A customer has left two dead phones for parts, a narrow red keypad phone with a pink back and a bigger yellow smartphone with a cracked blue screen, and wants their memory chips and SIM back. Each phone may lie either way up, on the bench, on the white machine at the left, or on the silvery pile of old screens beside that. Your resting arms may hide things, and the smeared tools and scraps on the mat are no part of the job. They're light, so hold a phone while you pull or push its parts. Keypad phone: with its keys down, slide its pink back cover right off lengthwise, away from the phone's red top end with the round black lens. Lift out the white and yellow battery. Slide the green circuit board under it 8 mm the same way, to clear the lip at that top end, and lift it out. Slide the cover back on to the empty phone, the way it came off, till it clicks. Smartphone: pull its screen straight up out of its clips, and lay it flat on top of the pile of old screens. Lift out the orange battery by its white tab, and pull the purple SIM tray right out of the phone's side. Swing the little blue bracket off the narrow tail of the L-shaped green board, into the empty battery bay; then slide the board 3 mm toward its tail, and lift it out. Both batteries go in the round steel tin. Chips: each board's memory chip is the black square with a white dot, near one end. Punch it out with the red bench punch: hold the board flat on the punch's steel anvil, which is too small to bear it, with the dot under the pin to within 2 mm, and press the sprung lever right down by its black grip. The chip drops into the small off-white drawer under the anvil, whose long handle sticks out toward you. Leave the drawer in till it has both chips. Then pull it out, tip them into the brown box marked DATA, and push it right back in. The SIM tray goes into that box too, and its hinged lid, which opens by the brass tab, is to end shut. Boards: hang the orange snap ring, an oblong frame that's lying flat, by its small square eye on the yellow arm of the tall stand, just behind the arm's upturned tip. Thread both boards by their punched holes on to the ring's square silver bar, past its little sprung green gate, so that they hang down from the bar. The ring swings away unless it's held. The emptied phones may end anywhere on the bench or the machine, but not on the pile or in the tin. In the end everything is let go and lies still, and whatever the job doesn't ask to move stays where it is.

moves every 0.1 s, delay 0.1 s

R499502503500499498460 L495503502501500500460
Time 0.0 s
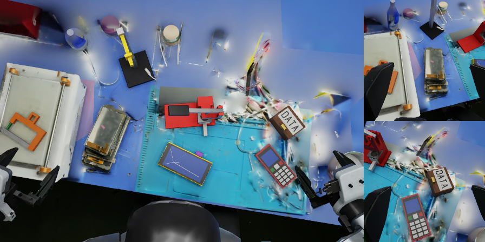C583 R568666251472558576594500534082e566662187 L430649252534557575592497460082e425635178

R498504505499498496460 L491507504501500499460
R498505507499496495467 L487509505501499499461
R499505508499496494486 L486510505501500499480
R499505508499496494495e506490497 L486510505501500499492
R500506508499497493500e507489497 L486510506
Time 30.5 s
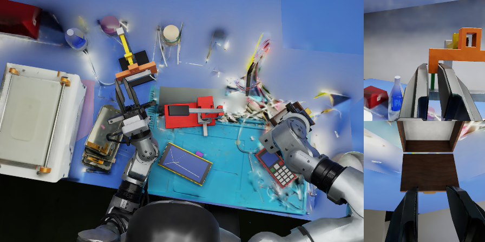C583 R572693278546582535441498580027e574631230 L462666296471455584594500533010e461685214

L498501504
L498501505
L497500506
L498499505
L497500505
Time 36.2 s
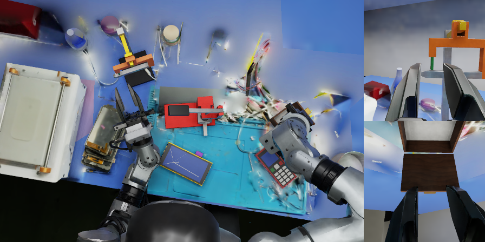C583 R571692277544583535438500578027e574630229 L464672291476456586596504529023e459685210

R483499489492484502500 L508506493495514505500
R483500489491484501500 L509507493495514505500
R484500489491485501500 L508506493495513505500
R484501489491485501500 L508507493495514505500
R484501488490485501500 L508507492494515505500
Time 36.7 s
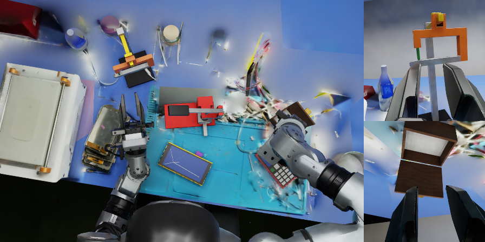C583 R564691274535587536422506562027e575627227 L468674288498462592599514508023e453684204

R485501489491486501500 L507507492494513504500
R485501489491485501540 L508506492494513504500
R485500490491484500540 L508508492494514505500
R485500491491486500540 L506507492495513505500
R485500491491486500523 L506508492495513505540
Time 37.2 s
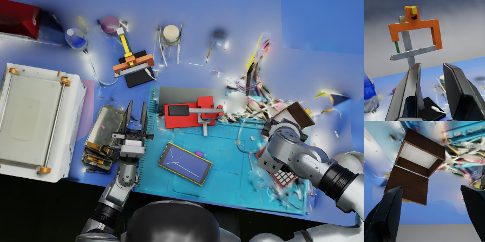C583 R558690271527591532410512542070e574625227 L473678284522471593596523484023e445681200

R484501490490485500511 L507507491494515506540
R486501491491486499500 L505506492495513505540
R486502491491486499500 L505507491494513505525
R485502491491485499500 L506509491493513505513
R487501492492487499500 L505508492494512505500
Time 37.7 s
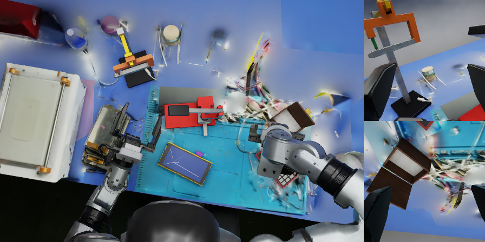C583 R552690268521594527403516520081e573625229 L477681280544481588588529462080e438677199

R486501492491487499500 L505507492494512505500
R486502491490486499500 L505508491494513506500
R486502492491487499500 L504508492494512505500
R487503491491487499500 L504508492494512505500
R486503491491486499500e495508510 L504508492494513505500
